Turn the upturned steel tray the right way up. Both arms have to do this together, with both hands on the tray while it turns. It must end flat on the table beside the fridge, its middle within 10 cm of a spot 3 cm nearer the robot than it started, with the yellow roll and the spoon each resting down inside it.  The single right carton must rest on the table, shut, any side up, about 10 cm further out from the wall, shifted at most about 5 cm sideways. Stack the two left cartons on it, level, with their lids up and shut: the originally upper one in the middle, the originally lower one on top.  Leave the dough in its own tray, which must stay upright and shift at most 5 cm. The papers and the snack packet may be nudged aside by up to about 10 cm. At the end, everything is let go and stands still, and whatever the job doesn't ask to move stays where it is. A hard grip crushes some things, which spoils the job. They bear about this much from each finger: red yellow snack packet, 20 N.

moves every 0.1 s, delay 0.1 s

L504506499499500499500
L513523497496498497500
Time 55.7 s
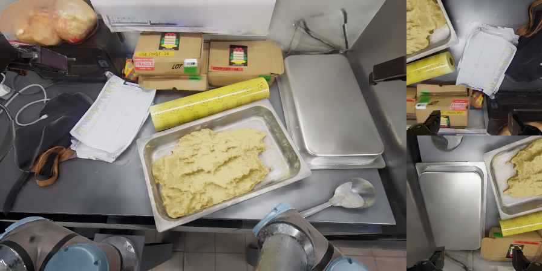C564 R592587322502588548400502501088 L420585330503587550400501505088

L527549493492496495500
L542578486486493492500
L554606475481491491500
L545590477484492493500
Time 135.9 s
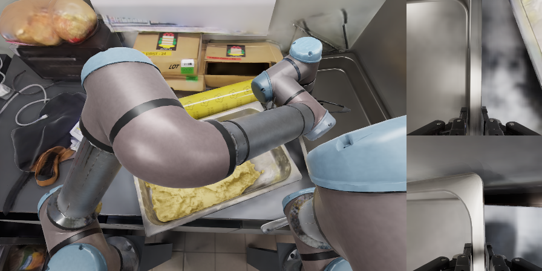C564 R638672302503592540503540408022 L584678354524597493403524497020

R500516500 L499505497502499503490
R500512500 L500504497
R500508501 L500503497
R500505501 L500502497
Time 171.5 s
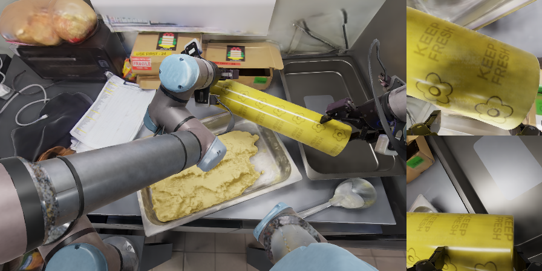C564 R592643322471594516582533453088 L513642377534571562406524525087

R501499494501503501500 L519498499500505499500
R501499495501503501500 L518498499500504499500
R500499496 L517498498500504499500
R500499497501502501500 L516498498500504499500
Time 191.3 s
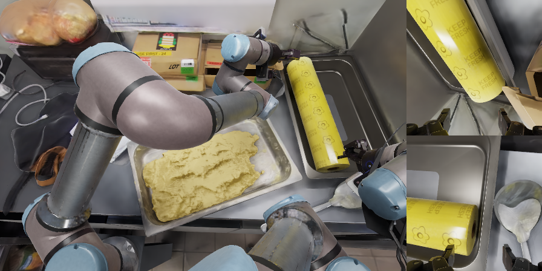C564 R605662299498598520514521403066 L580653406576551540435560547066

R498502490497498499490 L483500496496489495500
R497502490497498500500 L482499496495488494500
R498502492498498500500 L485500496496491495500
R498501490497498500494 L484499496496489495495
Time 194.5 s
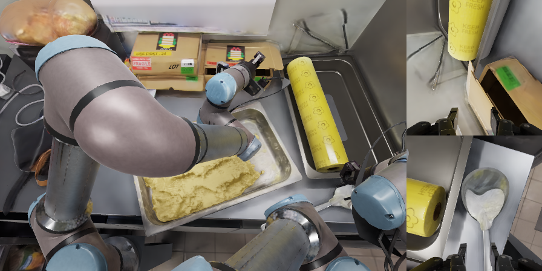C564 R601664282500600503527503404033 L548653399548546575451585480046

R498504492 L485503499496488494500
R498505492 L484503500495487494500
R498506493 L484504500495487494500
R499506493499499500500 L484504500495488495500
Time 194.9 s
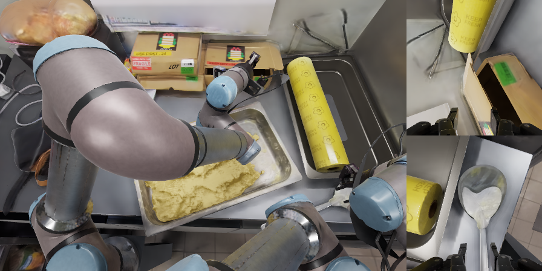C564 R601664280500600502529502404033 L544653399542546578458586472046

R499506494 L484504500495487495500
R499506495 L485504500495488495500
R499507495 L486504501495488495500
R499506496 L487504501496489495500
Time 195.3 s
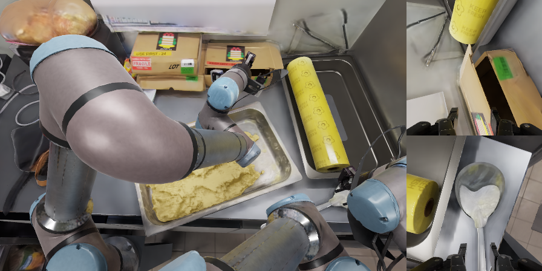C564 R600666279500600501529501404033 L540654399537548580464586465046

R500506496 L488504501496490495500
R500505497 L489504500497491496500
R500505497 L490503500497492496500
R500505498 L491503500497493497500
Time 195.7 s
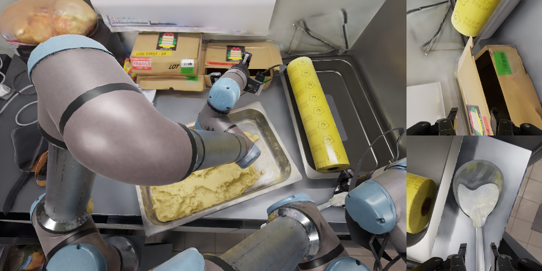C564 R600667278499600501529501404033 L537655400531549581472587458046

R500504498 L492503500497493497500
R500504498 L492503500497494497500
R500503498 L493502500498495498500
R500503498 L494502500498495498500
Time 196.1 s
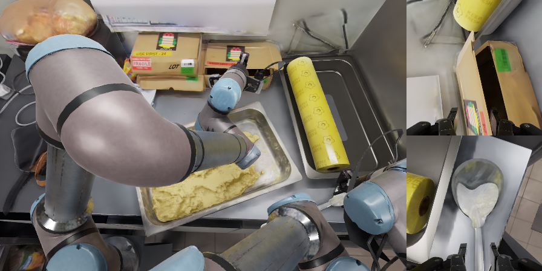C564 R600668278499600501529501404033 L535655400528550582477586455046

R500503498 L495502500498496498500
R500503498 L495502500498496499500
R500503499 L495502500498496499500
R500503499 L495502500499496499500
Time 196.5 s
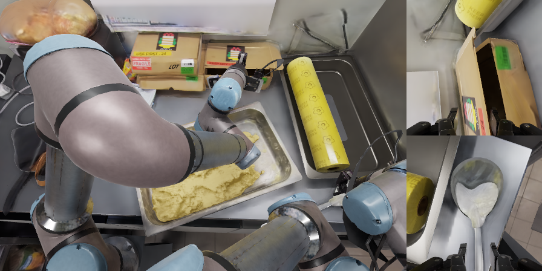C564 R600669277499600501529501404033 L534656400526551582480586453046

R500502499 L495502499499496499500
R500502499 L496502499499496498500
R500502498 L496502499499496498500
R500503498 L496502500498497498500
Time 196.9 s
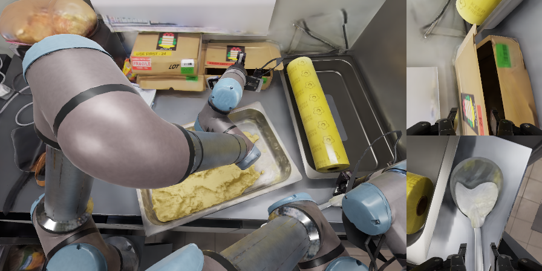C564 R600669277499600501529501404033 L533656400524551582483586452046

R500503498 L496502500498497498500
R500502499 L495502500498497499500
R500502499 L495502500499497499500
L495501500499497499500
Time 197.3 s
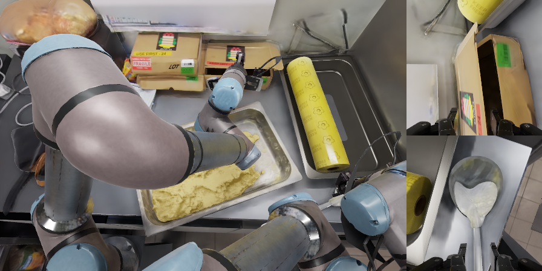C564 R600670277500600501529501404033 L532656400523552582485585450046

L496501500
L498501500
hold
hold
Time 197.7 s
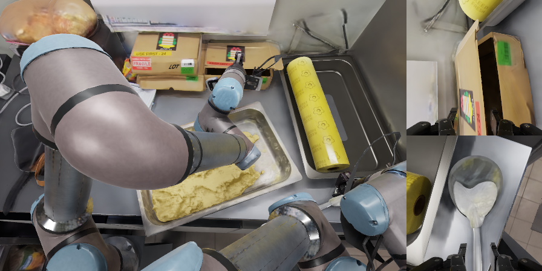C564 R600670277500600501529501404033 L531656400521552582487585449046

hold
hold
R500505501 L500503504
R501511501 L501506509
R501517501 L502509513
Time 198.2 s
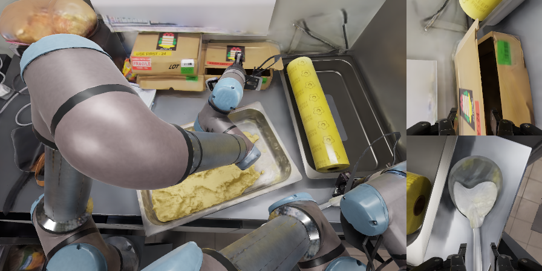C564 R600670277500600501529501404033 L531657400521552582487585449046

R500520501 L502512517
R500522502 L503512518
R500523502 L504512518
R500523502 L504512517
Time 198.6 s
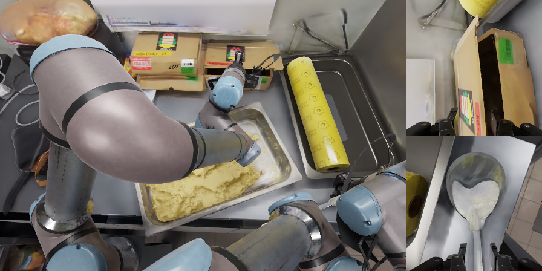C564 R601675277500600501529501404033 L532659403521553582487585449046

R500523501 L504511517
R500518501 L503509513
R500517500 L503506512
R500517500 L503503512
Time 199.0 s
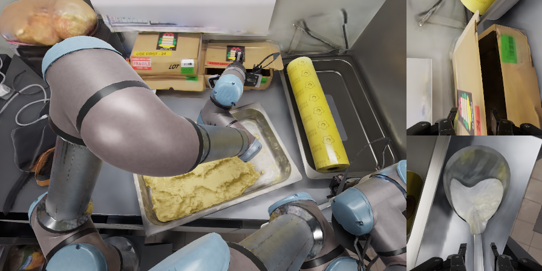C564 R601680277500600501529501404033 L532661407521553582487585449046

R499514500 L502501510
R499514500 L501497509500500500491
R499514500 L501494507500500501491
R500513500 L500492506500500501491
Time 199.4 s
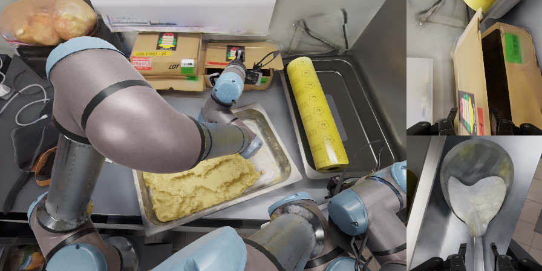C564 R601684277500600501529501404033 L533661409521552582487585449046

R500513500 L500490505
R500512500 L500488504500500500492
R499512500 L500487504500500500494
R499510500 L500488504500500500494
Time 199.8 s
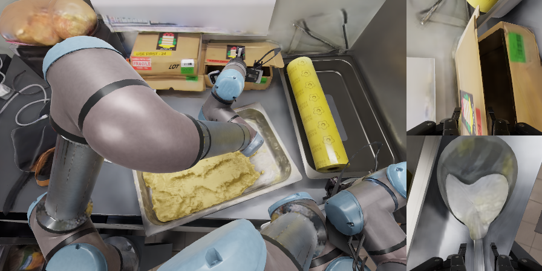C564 R601687277500600501529501404033 L533660410521553582487585449037

R499510500 L500489503500500500489
R499509500 L500490503500500499493
R500508500 L500491503500500499495
R500507500 L500491503500500499495
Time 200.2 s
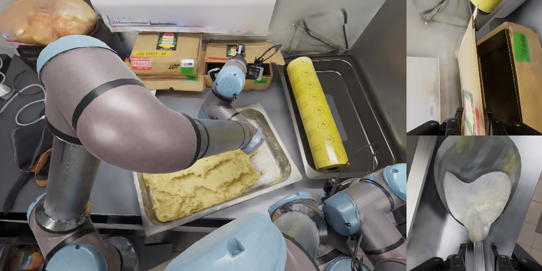C564 R601689277500600501529501404033 L533657411520553582487585449029

R500507500 L500492503
R500506500 L500492503
R499505500 L500493502
R499504500 L500494502500501500495
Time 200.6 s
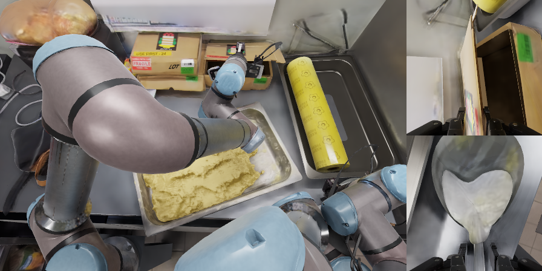C564 R601691277500600501529501404033 L533656411521553582487585448026

R499503500 L500494502500501500495
L500494502501501500495
L500494502
L500494502
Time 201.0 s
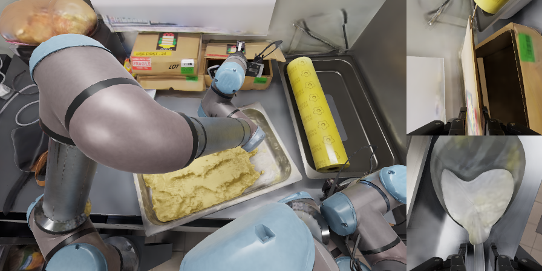C564 R601691277500600501529501404033 L533655411521553582487585448022

L500494503
L500494503
L500494503
L500494502
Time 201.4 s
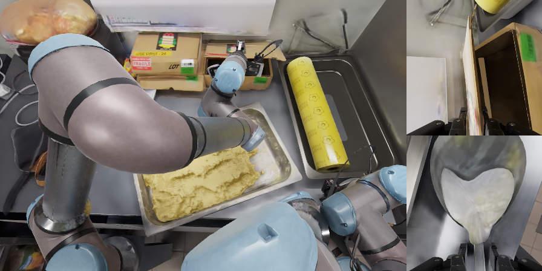C564 R601691277500600501529501404033 L533654412521553582487585449021

L500494502
R501499500499500500467 L500495502500500500480
R501499500499500500467 L501496502500500500480
R501499500499500500467 L501497501500500500480
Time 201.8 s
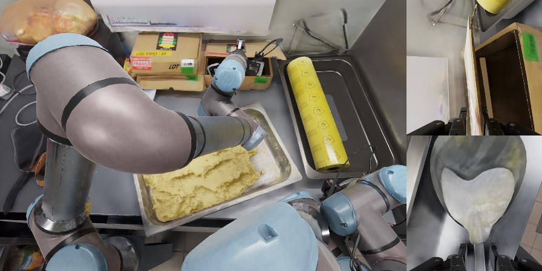C564 R600692277500600500529501404033 L533653412521553582487585449021

L501497501
R500500500500500500479 L500498501500500500492
R500500500500500500484 L500499501500500500494
R500500500500500500484 L500499501500500500494
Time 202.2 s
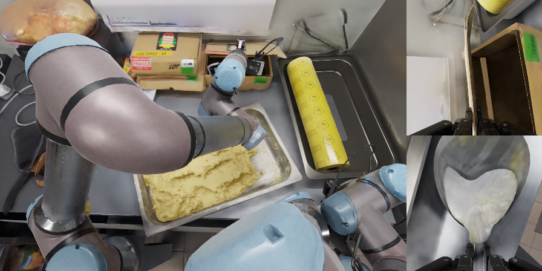C564 R601691277500600500529500404016 L533653412521553582487585449007

R500500500500500500484 L500499501500500500494
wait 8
R499497495 L500500493
R499493490 L499500487
R499493491 L499500487
R499489492 L500501483
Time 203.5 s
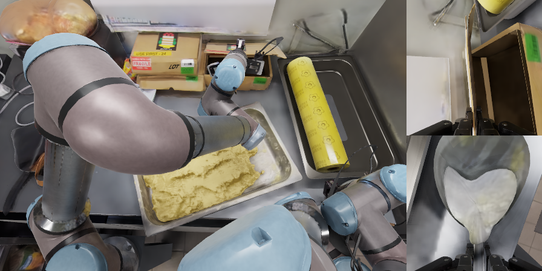C564 R601691276500600500529500404016 L533652411521553582487585449006

R500485495 L500501481
R500481497 L500501479
R501478499 L500501477
R501476499 L500500476
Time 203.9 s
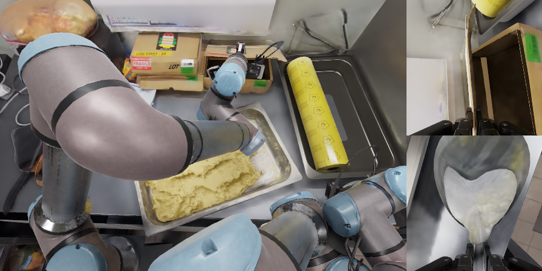C564 R600687275500600500529500404016 L532652407521553582487585449006

R500475499 L500500475
R500475499 L500500474
R500475500 L499500474
R500480500 L500500479
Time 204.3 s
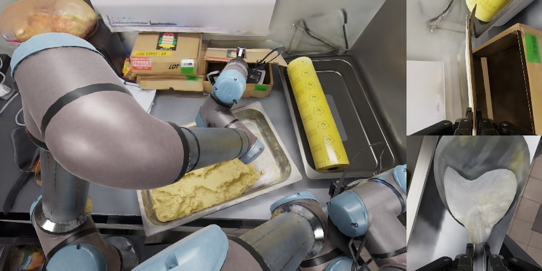C564 R600682275500600500529500404016 L532652402521553582487585449006

R501480500 L499501479
R501479500 L500502479
R501477500 L500502478
R501476500 L500502476
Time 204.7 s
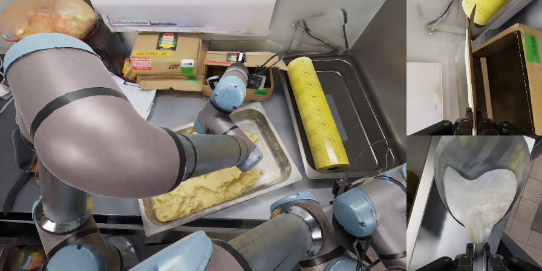C564 R600677275500600500529500404016 L532652397521553582487585449007

R501475500 L500502475
R500475500 L500502475
R500480500 L500502480
R502481503501502499490 L499506483
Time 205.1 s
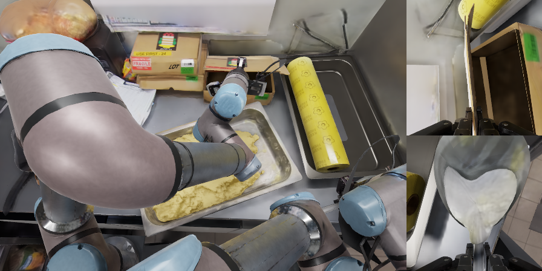C564 R600671275500600500529500404016 L532653391521553582486585449007

R503481506501504499490 L499511485
R504480508500506499490 L500516486
R505479510500507500490 L500519486
R504484508500506500490 L500517489
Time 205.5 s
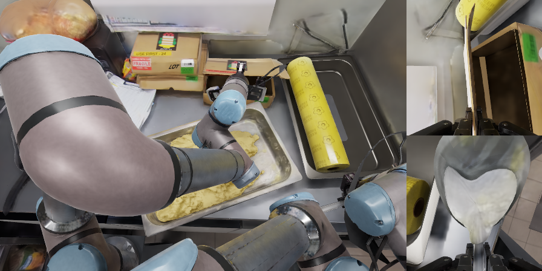C564 R601666276500600500527500404016 L532654387521553582487585449007

R505488510500508500490 L500519490
R507492513500510500490 L500520491
R509494517500512500490 L500523491
R511495520500514500490 L500525491
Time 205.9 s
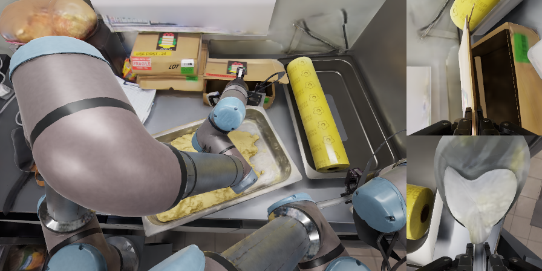C564 R602663278500600500520500402016 L532658385521552583487585449009

R509496516500511500490 L500521492
R509497517500511500490 L500516494500500500527
R509498517500512500490 L500510496500500500526
R508499514500510500490 L500507497500500500526
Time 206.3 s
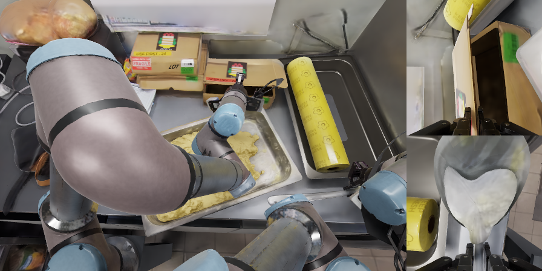C564 R604662282500600500510500401016 L532662384521552583487585449010

R509500516500511500490 L499501495499500500530
R509500517500512500490 L499495492500500500520
R508500514500510499490 L499494492500500500505
R509500516500511499490 L498489490500500500505
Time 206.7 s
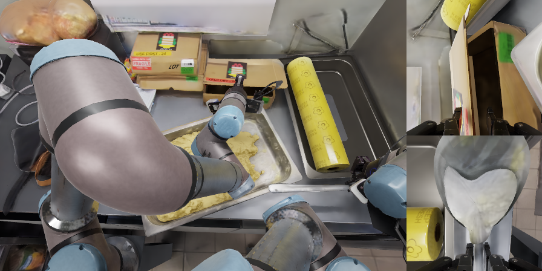C564 R606662286500600500501500400016 L531663382521553582487585449037

R509500517500512499490 L497487488
R510500519500513500490 L496485486
R511500521500514500490 L496483484
R509500517500511500490 L497486487
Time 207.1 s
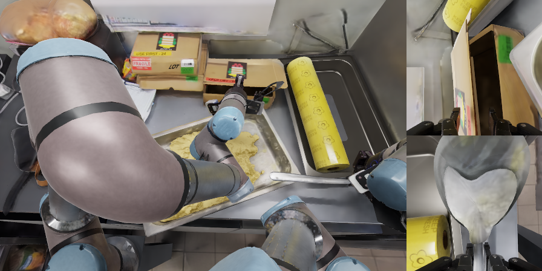C564 R608662290500600500491500400016 L531661380521553582486585449041

R509500517500512500490 L496486487
R510500518500512500490 L495485487
R508500514500510500490 L496488490
R509500516500511500490 L493487490500502501500
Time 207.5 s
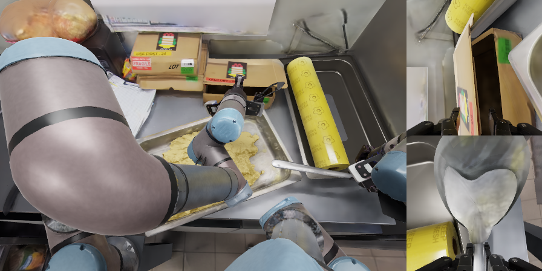C564 R610662294500600500481500402016 L530657377521553582486585449041

R509500517501512500490 L490487491501503503500
R508500514501510499490 L491489494501503503500
R508500516501511499490 L488490496501505504500
R509500518500512499490 L486490498501506505500
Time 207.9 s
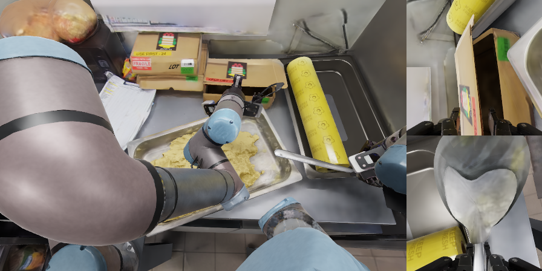C564 R612663297500600500473500404016 L528655375521553582485585449041

R507499515500510500490 L487492500501505504500
R508499516500511500490 L485492502501506505509
R509500517500512500490 L483493503501507506509
R510500519500513500490 L480493504502508507509
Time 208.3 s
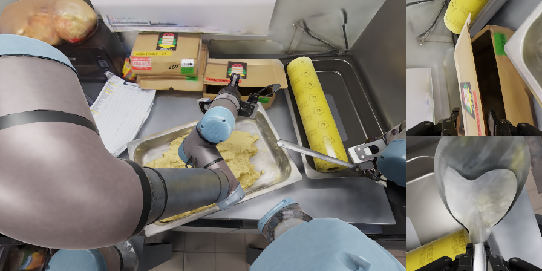C564 R614662301500600500463500407016 L525653374523553581478584451041

R511500521500514500490 L479492505502509507509
R509500517500512500490 L482493504502507506500
R510500518500512500490 L482493504502507506506
R510500518500512500490 L482493505502507506506
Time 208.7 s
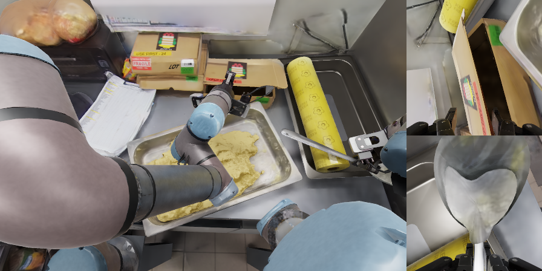C564 R616663306500600500453500412016 L520651375526554580470583454050

R511500520500514500490 L480493505502508507506
R511500521500515500490 L478493505502509508506
R509500517500512500490 L482494504501507506500
R509500518500512499490 L482493504501507506505
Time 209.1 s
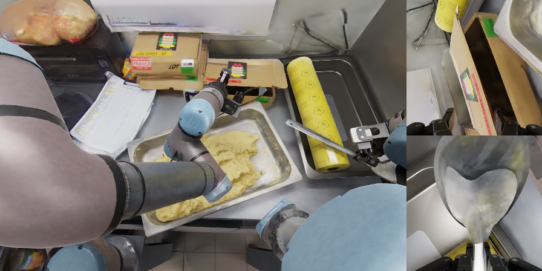C564 R619663309500600500445499416016 L516650376527554580463582457056

R509500518500512499490 L482493505501508506505
R510500520500513499490 L480493505501508507505
R511500521500515500490 L478493505502509508505
R509500517501512500490 L482494504502507506500
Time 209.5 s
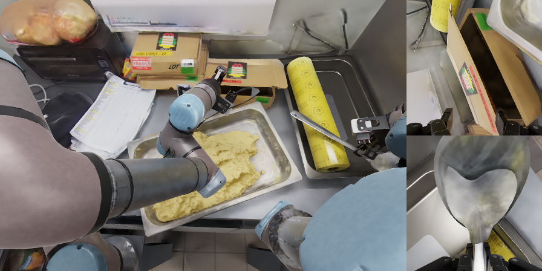C564 R621663314500600500436500423016 L511649377530555578455580460060

R510500517501512500490 L482494504502507507500
R510500518501512500490 L481494504502508507500
R508500515500510500490 L485494504501506505500
R508500516500511500490 L484494504501507506508
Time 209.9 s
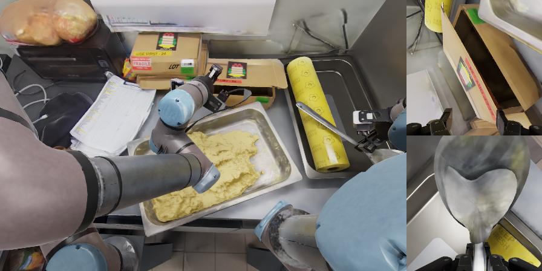C564 R623663318500600500428500431016 L507647378531556577448578465061

R509500518500512500490 L482494504501507506508
R510500519500513500490 L480494504501508507508
R511500521500515500490 L478493505502509508508
R509500517500512500490 L482494504501507506500
